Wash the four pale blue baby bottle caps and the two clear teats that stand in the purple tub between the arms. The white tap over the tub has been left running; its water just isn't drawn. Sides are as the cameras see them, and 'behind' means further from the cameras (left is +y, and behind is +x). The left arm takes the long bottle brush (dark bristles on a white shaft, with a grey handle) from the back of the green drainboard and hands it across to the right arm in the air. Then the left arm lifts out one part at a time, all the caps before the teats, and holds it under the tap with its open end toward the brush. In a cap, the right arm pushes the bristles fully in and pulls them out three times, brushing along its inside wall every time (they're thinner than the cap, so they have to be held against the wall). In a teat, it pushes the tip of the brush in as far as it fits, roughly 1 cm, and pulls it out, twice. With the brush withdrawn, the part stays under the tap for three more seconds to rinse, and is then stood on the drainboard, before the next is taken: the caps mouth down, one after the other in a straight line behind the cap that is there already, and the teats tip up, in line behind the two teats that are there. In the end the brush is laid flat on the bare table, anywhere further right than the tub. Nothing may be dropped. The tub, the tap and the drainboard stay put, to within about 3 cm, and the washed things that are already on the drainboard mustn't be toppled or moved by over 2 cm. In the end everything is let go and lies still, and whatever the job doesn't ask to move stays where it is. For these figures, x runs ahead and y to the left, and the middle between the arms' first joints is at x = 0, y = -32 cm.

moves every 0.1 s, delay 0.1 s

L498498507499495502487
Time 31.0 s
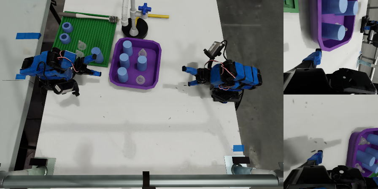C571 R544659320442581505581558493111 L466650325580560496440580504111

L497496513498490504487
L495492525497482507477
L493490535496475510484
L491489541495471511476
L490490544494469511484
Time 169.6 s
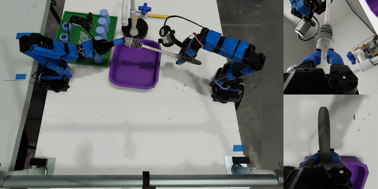C571 R536652338480597511518492598010 L486630350595488528509424436008

hold
hold
hold
R509501499500500499491
R518502498499500497491
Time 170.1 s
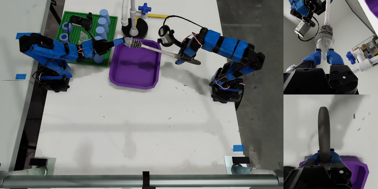C571 R535652338480597511518492598010 L486631350595488528509424436008

R523504497499500496491
R524504498
R525505499
R523505500501502499491
R518504500
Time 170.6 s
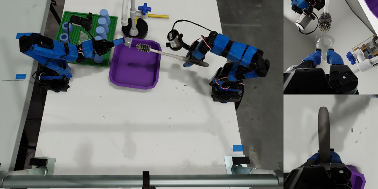C571 R544653336482598511517492598010 L486631350595488528509424436008

R513503500
R509503501
R505502501
R504501501
R504501501
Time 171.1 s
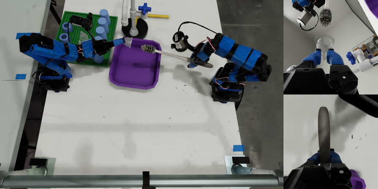C571 R548654336482598512517491598010 L486631350595488528509424436008

R504501501
R504501501
R503501501
R502501501
hold
hold
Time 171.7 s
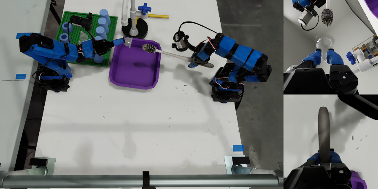C571 R549654336483598512518491598010 L486631350595488528509424436008

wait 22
L497502507502497503493
L493505514503493507493
L486505520505490511493
L480505526507487515493
L476503530507485517493
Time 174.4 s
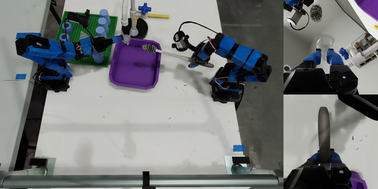C571 R549654337483598512518491598010 L483632355593499536524428435008

L473500532507484518493
R500499503499506500491 L470501532505484521493
R500500507498511499491 L467502533503484523493
R503503514495520496491 L464504532500484525493
R505504520493527495491 L463508531497485526493
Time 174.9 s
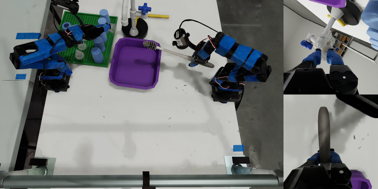C571 R550655339487598511532493595010 L465638373569538562572456447008

R508505524492531494491 L462508530494486526493
R508505526491532494491 L460511528491488526493
R508507529491532494491 L461515527489490524493
R509508530491532494491 L462521526486493523493
R510510531491532494491 L468527522485496520493
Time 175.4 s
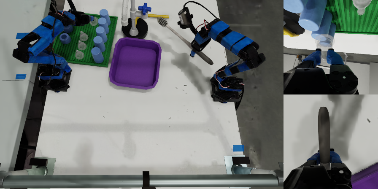C571 R554657352499600502574500568010 L447644387534569564593485467008

R509511532491531494491 L472530519486498515493
R509512530492528495491 L481527513490499510493
R510514529494526495491 L489521510495500506493
R508516523496520497491 L494517504498501503493
R506517516497514497491 L496517499499500501493
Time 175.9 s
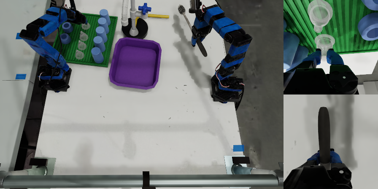C571 R560664368504599487598498521010 L437658394516585550596499471008

R503518507497507498491 L498514498
R501519502499503499491 L498511497
R500516500 L498504500499500501517
R501512498 L498503500499501501518
R500507500 L498501500500500501514
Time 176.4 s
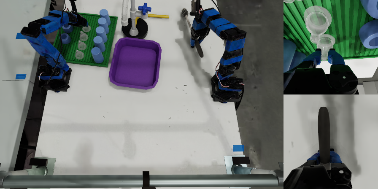C571 R561670370505599485599498516010 L437662394516585550596499471016

R500503500 L498502500
L498501500
L498501500
L499501500
hold
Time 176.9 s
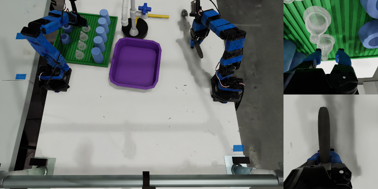C571 R561671370505599485599497515010 L437662394516585550596499471024

hold
hold
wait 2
R500500500500500500514 L504490499502503500500
L509480497503505499500
R500500500500500500507 L508476496503504499500
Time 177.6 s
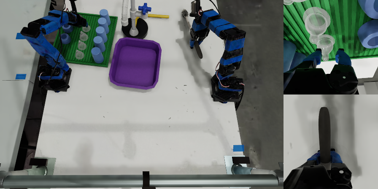C571 R561672370505599485599497514020 L437659393515586549595500470024

L503478495502502499500
R500500500500500500512 L501478487505502498500
R500500500500500500514 L499479479507502497500
R502490500502501501510 L499485479505502498500
R504481500503502501500 L500488486505502498500
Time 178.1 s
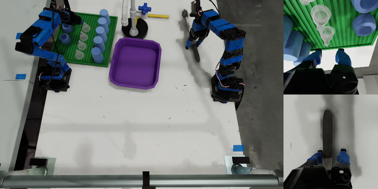C571 R561672370505599485599497514032 L436650387517582555595500469024

R503465502508501503500 L501493493503501499500
R500454504512501504500 L503498497
R500462503511500503500 L503499498
R500473502507500502500 L503499498
R500486500503500501500 L503499498
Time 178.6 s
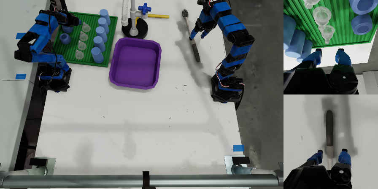C571 R562656371501600498599500512033 L435648385518580557595500469024

R500495501 L503499498
R500498500 L502499499
hold
hold
hold
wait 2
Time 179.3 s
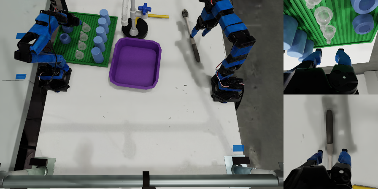C571 R562654371500600500599500512033 L436647385519580557595500468024

hold
hold
hold
hold
hold
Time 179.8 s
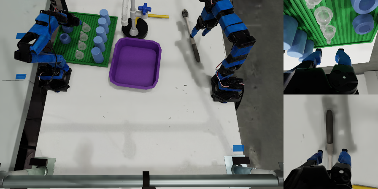C571 R562653371500600500599500512033 L436647385519580557595500468024

hold
hold
hold
hold
hold
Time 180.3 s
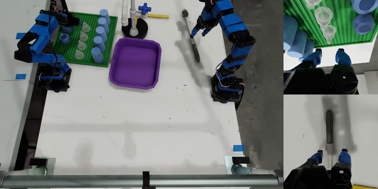C571 R562653371500600500599500512033 L436647385519580557595500468024

done
